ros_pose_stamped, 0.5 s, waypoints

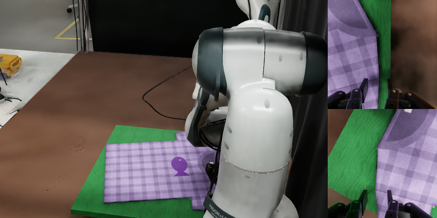R 132 -218 97, 0 0 -100, 85 53 0, 36. L 38 100 95, 0 0 -100, -100 -1 0, 36. Camera 37 1113 923, 17 -86 -48, -98 -19 0
right_pose: {position: {x: 0.1319, y: -0.2182, z: 0.0966}, orientation: {x: -0.483, y: -0.876, z: -0.001, w: 0.001}}
right_gripper: {position: 0.0364}
left_pose: {position: {x: 0.0378, y: 0.1001, z: 0.0954}, orientation: {x: -0.711, y: 0.703, z: -0.002, w: 0.000}}
left_gripper: {position: 0.0360}

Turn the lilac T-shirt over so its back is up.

right_pose: {position: {x: 0.1324, y: -0.2175, z: 0.0936}, orientation: {x: -0.483, y: -0.875, z: -0.001, w: -0.001}}
right_gripper: {position: 0.0365}
left_pose: {position: {x: 0.0379, y: 0.0995, z: 0.0912}, orientation: {x: -0.710, y: 0.704, z: 0.000, w: -0.001}}
left_gripper: {position: 0.0358}
